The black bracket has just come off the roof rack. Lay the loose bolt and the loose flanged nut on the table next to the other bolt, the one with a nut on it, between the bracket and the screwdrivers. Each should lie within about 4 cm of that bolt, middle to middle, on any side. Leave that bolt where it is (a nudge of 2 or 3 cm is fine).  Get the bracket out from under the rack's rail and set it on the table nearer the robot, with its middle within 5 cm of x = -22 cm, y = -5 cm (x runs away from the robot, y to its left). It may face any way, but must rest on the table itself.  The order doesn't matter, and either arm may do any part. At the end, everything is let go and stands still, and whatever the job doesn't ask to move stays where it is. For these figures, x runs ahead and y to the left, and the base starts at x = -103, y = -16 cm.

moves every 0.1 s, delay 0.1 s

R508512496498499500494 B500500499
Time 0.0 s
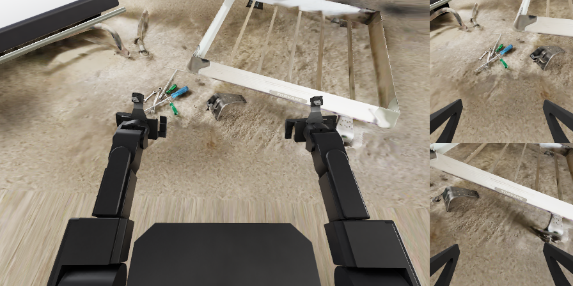C562 R576635347510555583599484499099e583608230 L444633348494555583599514498099e436608231

R519525491495497500494
R527535487493497499500
R528526489494500497500
R524528488494500499493
R521532487494497500493
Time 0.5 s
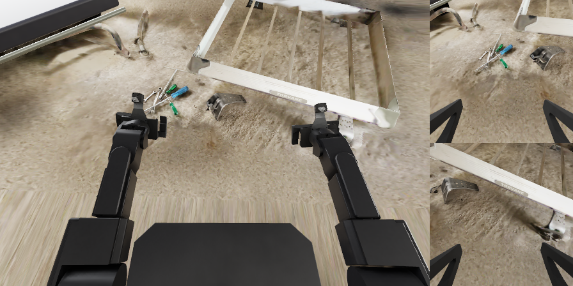C562 R582642346505559581599485505092e588606230 L444633348494555583599514498099e436608231

R529539483491498499500
R527528486493500498500
R524526488495499499493
R521530488495497500493
R531537484492498498500
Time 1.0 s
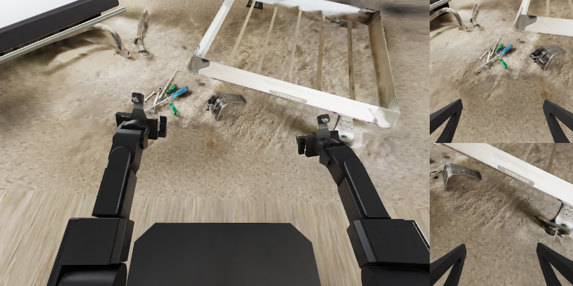C562 R589655341499564577598487512081e594604230 L444633348494555583599514498099e436608231

R525525489494500498500
R522522493495499499494
R520524495495497500494
R529531490493498499500
R526523490494500498500
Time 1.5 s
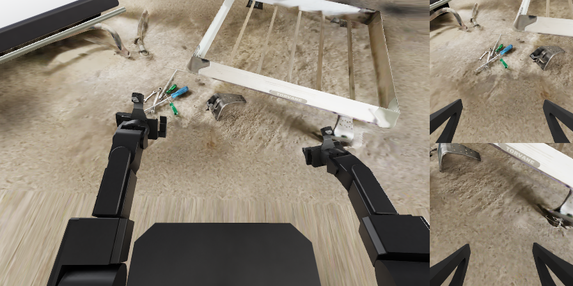C562 R598668337496570571598488518073e599601233 L444633348494555583599514498099e436608231

R522525489494499498493
R520527491495497499493
R528532489492497499500
R527523489493499498500
R527524488493499498494
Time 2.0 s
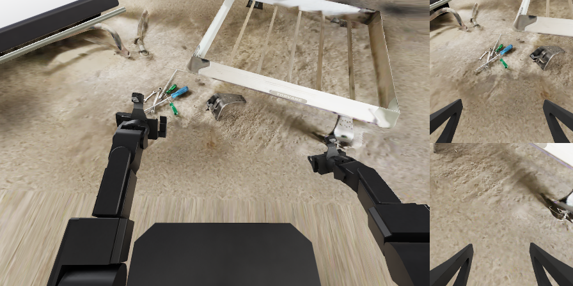C562 R606680333492575565597490523066e604597242 L444633348494555583599514498099e436608231

R523529487494497499494
R530534485492499498500
R526524485492500498500
R526515481491500498493
R517512483494500499493
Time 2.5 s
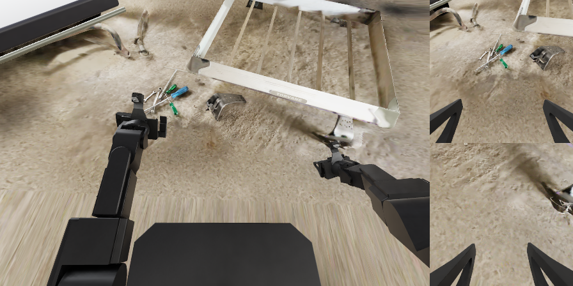C562 R614689331489579561595491529059e605590259 L444633348494555583599514498099e436608231

R512511488495502499500e506510491
R505512494e506519480
R505512495
R514510491497499499500
R514510492497499499500e504499515 L500502501
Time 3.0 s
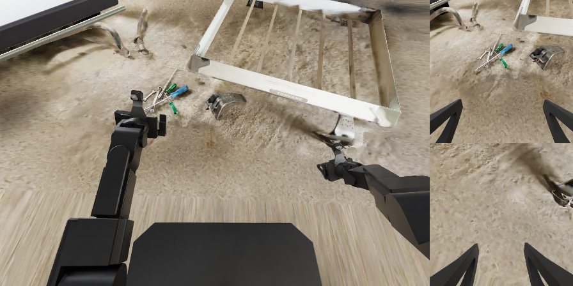C562 R616690329489581557595492530053e606588261 L445630348494555583599514498099e436608231

R515509495e503500514
R509511495497501499500
R504512497 L500498502
R512508493497498499500 L499497502
R513508493497498499500 L499498502
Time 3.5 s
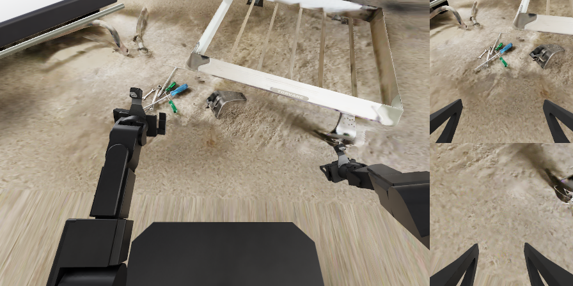C562 R619690327488582555595494531053e607585264 L445628347494556583599514498099e436608231

R515507497 L498498502
R509509500 L498497503
R505510500 L497497503
R504510499 L498499502
R506509498
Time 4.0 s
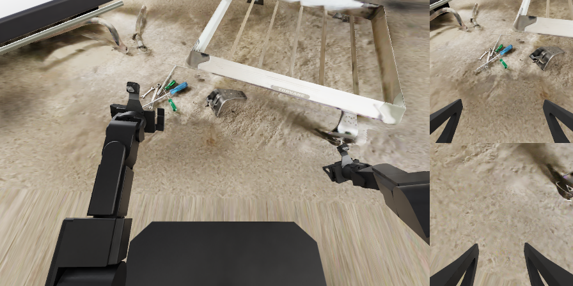C562 R621689326488583554595494532053e608584264 L445623348494555584599513499099e436608232

R514505494497499499493
R514505494497499499493
R516505497498500497500
R509508498 L499498501
R504511499e503511496
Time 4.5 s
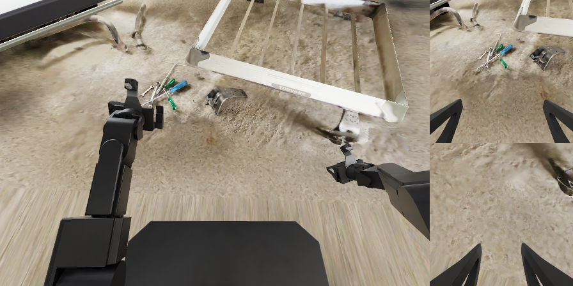C562 R624688325487584552594494533046e610583264 L445620348494555583599513499099e435608232

R512505495497498499500e508507495
R512504496
R516508494 L501502499
R508511494
R502513495
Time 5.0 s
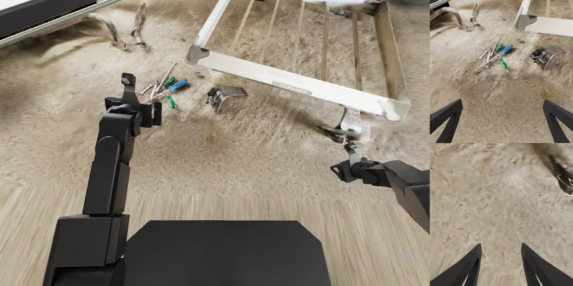C562 R626686325487585550594494535046e612582263 L444616348494555583599513499099e435608233

R502513496
R510508492497499500500
R510508492497499500500
R513508495
R507510496
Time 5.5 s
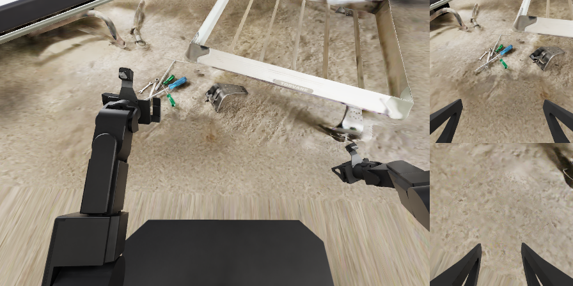C562 R628685324485586548593496536046e613581263 L445612348494555584599513499099e435608234

R503511497
R503510498e498506506
R504509498e499504507
R511502496497499500494
R508501499498498500494
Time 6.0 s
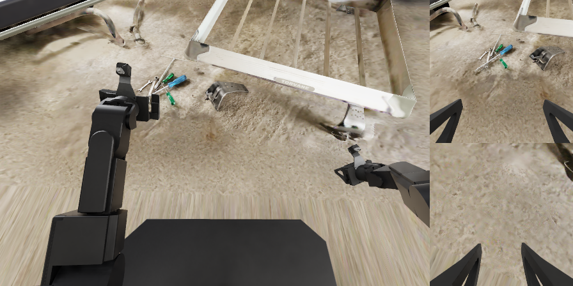C562 R629686321485587547593496536045e613580264 L445609348494555584599513499099e435607235

R510503502 Le498508506
R505507502
R500509503
R500510502
R509504497498499500500 L501502500
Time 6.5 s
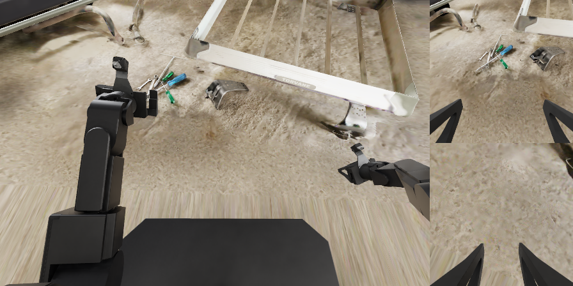C562 R631684322486588545593496538041e615579264 L444605348494555584599513499099e434607236

R509504497
R510505499 Le500510508
R503508502 Le500510507
R498510503503499501500e499511501
R499514497e497509507
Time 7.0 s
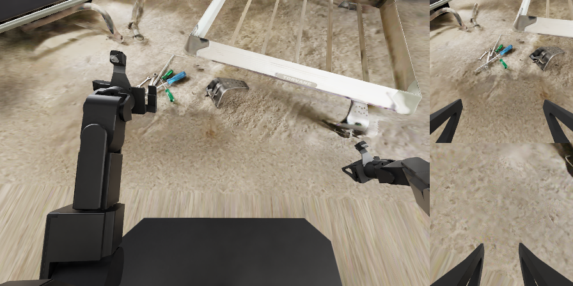C562 R634681322485588545592496539041e617578261 L445601348494555584599513499099e434607237

R509508492496500500500 L499503499
R506504499 L499502500
R505504505 Le499509509
R505507502 Le499509508
R501508503e501509501
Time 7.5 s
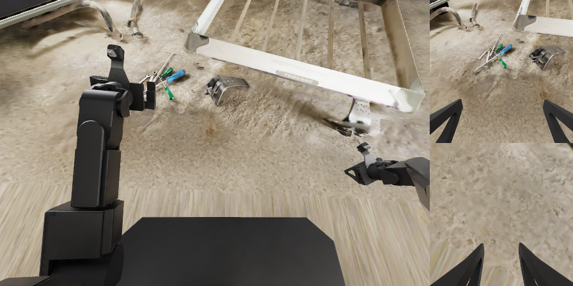C562 R636681320485590542592497540041e617577262 L445598348494555583599513498099e434606239

R499514497e498509505 L499502499
R501514494 L499502499
R509502497497498501493
R508501499498498501493
R512503504 Le499509510
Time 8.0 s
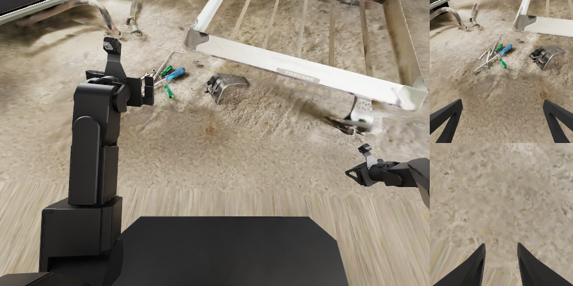C562 R636680318482590540591500542035e618577262 L445594348494555583599513498099e433606241

R505508501 L499503499e500509508
R499510504e499511501 L499502499
R498514498e498511503 L499503499
R500514496 L499503500
R506502499498500501500
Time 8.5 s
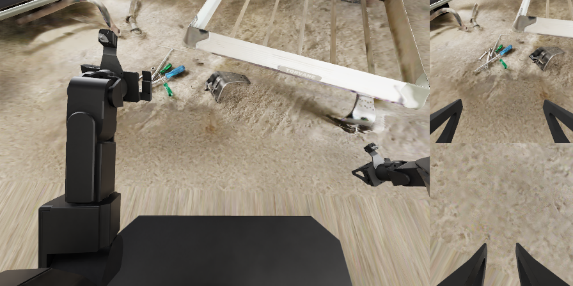C562 R640679317484591539591498542033e620575261 L445590348494555584599513498099e433605243

R506501501e501499511
R504503503 Le500506511
R501509501 Le500507510
R501511500e499510503 Le500509508
R501513498e497508508 L499503499
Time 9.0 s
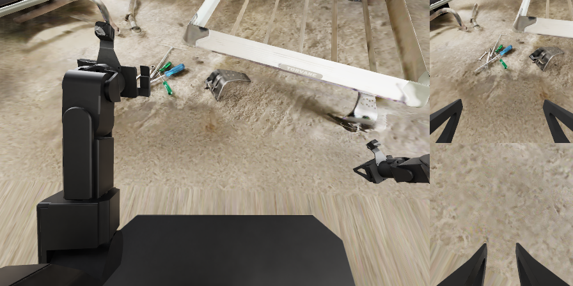C562 R640676319483590539591499542033e621574262 L445587349494555584599513498099e433605244

R501514497 L499503499
R506503499498499500500
R506502501
R506503504 L500502499e499507512
R505506502 Le500508511
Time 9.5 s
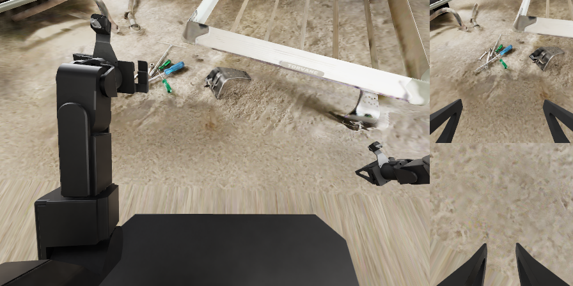C562 R642676316483592535590501543033e621573263 L445584348494555583599513498099e432604246

R501509502503499500500e500509504 Le500509509
R499515499e496507513 L501504499
R495511502499504503500 L500505498e501508503
R495508506 L501502499
R495508505 L501503499
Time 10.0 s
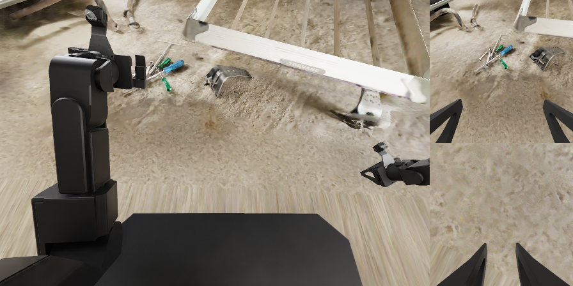C562 R645675315484592536590499543033e622572261 L444580348494554584599513499099e432603248

R491509490500501501500 L501503499
R491506488
R490505476502499500500
R497500476502504499500e507518444
R495499474503503499500
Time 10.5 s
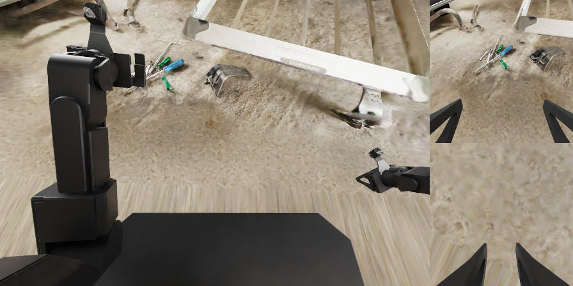C562 R640677309484592535592502538033e623580246 L444580348494554584599513499099e432604249

R492502468501502499500
R490501473502504500500
R488503471501504500500
R485504471502504501500
R483506471502503502500
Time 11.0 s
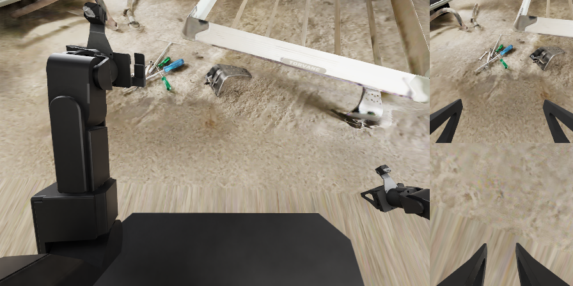C562 R639678294489592537595499531033e623584222 L444579348494555584599513499099e432603249

R485507468501504501500
R487505469500505501500
R486504471500504501500
R490504482501503501500
R491502487501503501500
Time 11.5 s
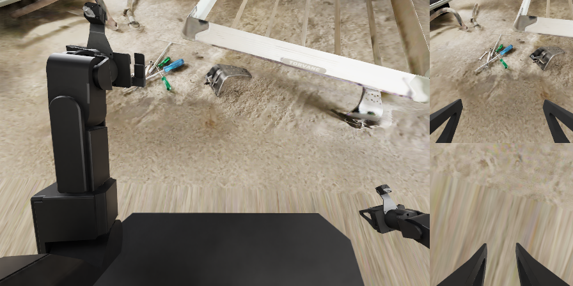C562 R634681278491592537597500524033e619586206 L444579348494555583599513499099e432603249

R494502487501503501500
R492503483500502501500
R493505482
R493503488501502501500
R495503491
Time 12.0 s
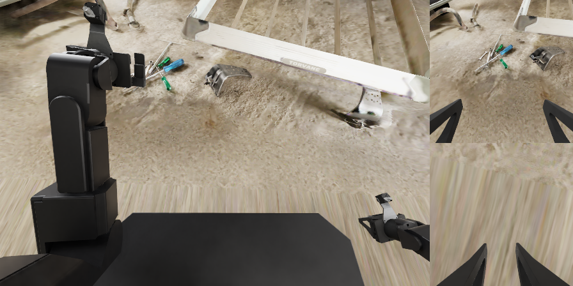C562 R632681273492592538598499521033e617586200 L444579348494555583599513499099e432603249

R494503491500502501500
R494503490
R494503490500502501500
R496503491
R496502494
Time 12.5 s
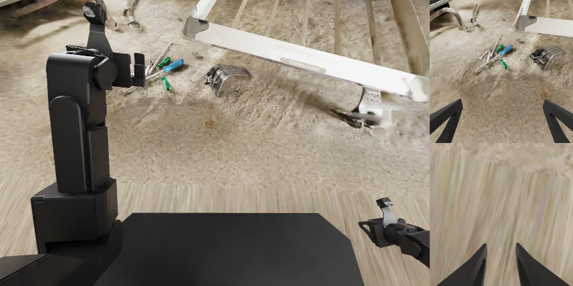C562 R631681270493592539598499519033e616586197 L444579348494555583599513499099e432603249

R497502497
R497501498
R497502497
R497502497
R498502497
R499502498
hold
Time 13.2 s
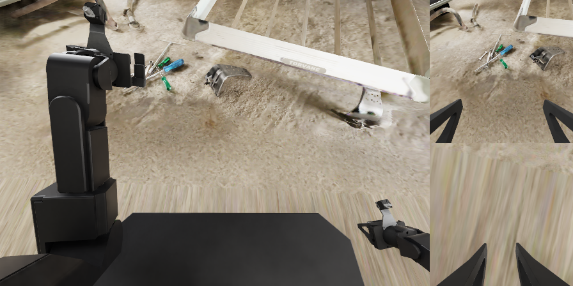C562 R630682269493592539598500518033e615586197 L444579348494555583599513499099e432603249

hold
B505499505
B509498510
B514497515
B518497516
B519496518
B520496518
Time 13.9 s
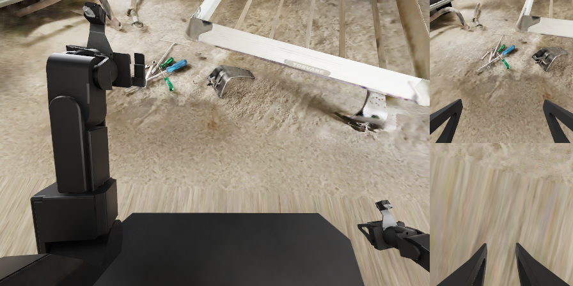C562 R630682268493592538598500518033e615586196 L444579348494555583599513499099e432603249

B520496518
B520496518
B520496518
B519496518
B519496518
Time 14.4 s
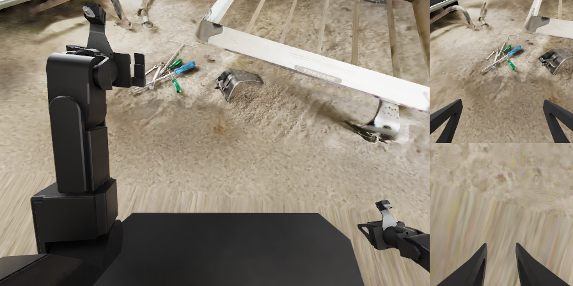C562 R630682268493592538598500518033e615586196 L444579348494555583599513499099e432603249

B519496518
B519496518
B520496518
B520496518
B520496518
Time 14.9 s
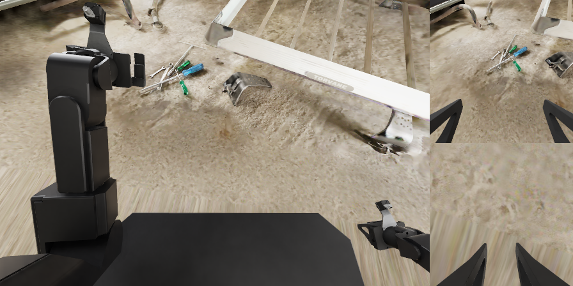C562 R630682268493592538598500518033e615586196 L444579348494555583599513499099e432603249

B520496518
B519496518
B519496518
B519495518
B519495518
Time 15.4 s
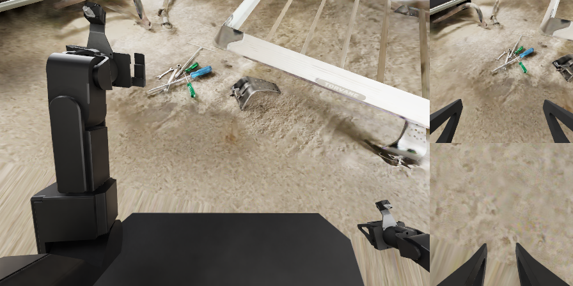C562 R630682268493592538598500518033e615586196 L444579348494555583599513499099e432603249

B520495518
B520496518
B520496518
B520496518
B519496518
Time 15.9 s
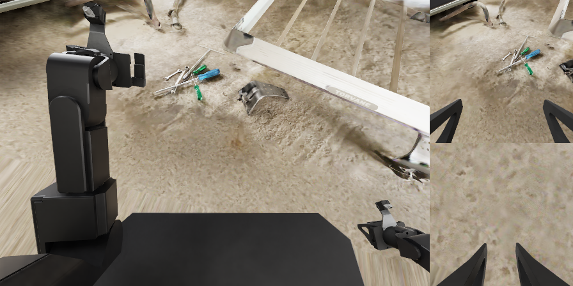C562 R630682268493592538598500518033e615586196 L444579348494555583599513499099e432603249

B519496518
B519496518
B519496518
B520497518
B520497518
